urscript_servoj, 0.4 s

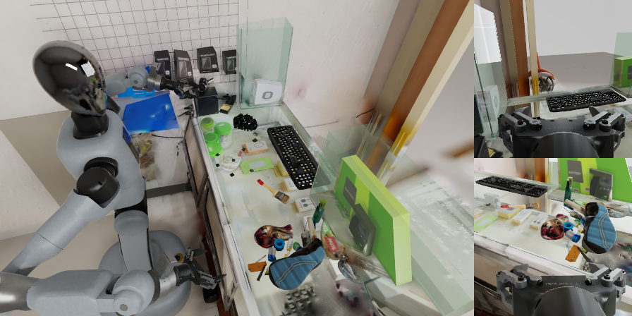R joints -143 47 112 121 53 -30 -49, 306 -466 120, 76 30 -58, 39 -92 4, 102. L joints 138 -38 -117 -139 -91 33 3, 417 329 270, 93 -28 -25, -29 -96 0, 102. Camera 255 -861 983, 20 68 -70, 96 -28 0
servoj([-2.4895, 0.8231, 1.9501, 2.1137, 0.9281, -0.5267, -0.8586]) # right
rq_move(0) # right
servoj([2.4094, -0.6637, -2.0486, -2.4321, -1.5905, 0.5827, 0.0503]) # left
rq_move(0) # left

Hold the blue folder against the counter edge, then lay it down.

servoj([-2.4970, 0.8400, 1.8852, 2.2600, 0.8270, -0.2422, -0.8551]) # right
servoj([2.5566, -0.5710, -2.1230, -2.3571, -1.5532, 0.5433, 0.1459]) # left
